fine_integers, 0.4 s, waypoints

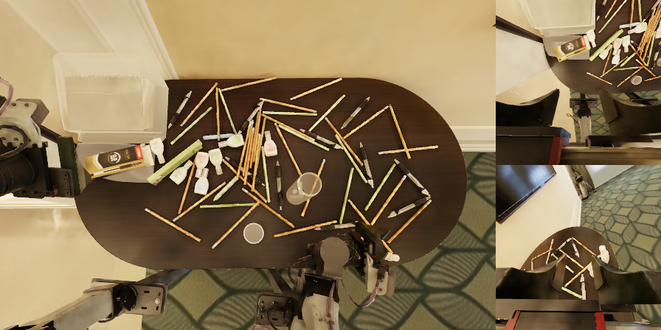R 199 -416 132, 15 -99 -5, -89 -12 -45, 52. L 276 275 303, 47 -1 -88, 1 -100 2, 87. Camera 195 -85 822, 24 2 -97, 8 -100 0
19897,-41618,13204,11226,-15377,16125,5242,27581,27546,30290,30342,260,7537,8694

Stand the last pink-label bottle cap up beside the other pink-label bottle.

25214,-37117,22256,14876,-13034,18859,5276,27568,27538,30287,30341,255,7531,8700
